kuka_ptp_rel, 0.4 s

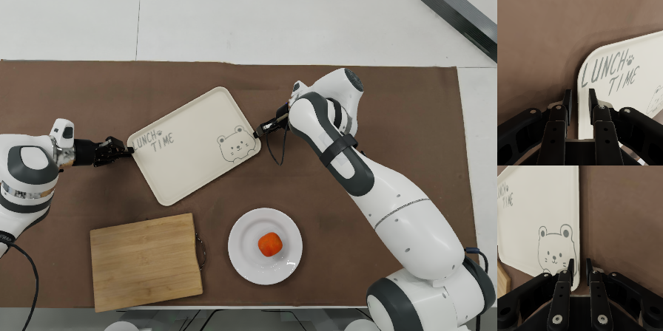R joints 11 51 8 -69 36 115 -28, 687 -51 22, -17 61 -77, 40 -68 -62, 20. L joints 5 22 -1 -115 -53 129 17, 622 368 22, 17 -61 -78, 41 -67 62, 22. Camera 448 0 872, 16 -2 -99, 0 -100 2

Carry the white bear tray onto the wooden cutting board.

R: PTP_REL {A1 0.07, A2 -0.33, A3 0.00, A4 -0.43, A5 0.13, A6 0.21, A7 -0.24}
R: GRIP(13.1)
L: PTP_REL {A1 -0.18, A2 0.01, A3 -0.11, A4 -0.15, A5 -0.32, A6 0.47, A7 -0.25}
L: GRIP(13.4)
